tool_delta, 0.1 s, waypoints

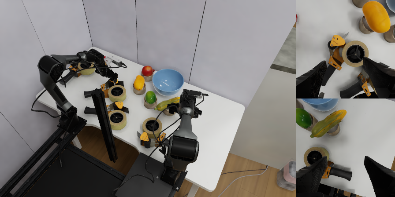R 182 948 682, 8 92 39, 97 2 -23, 89. L -225 988 967, 17 95 25, 82 0 -57, 88. Camera 1144, 0 77 63, 100 -1 0

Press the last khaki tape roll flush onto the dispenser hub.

R500500500500500500500 L481459441504512484499
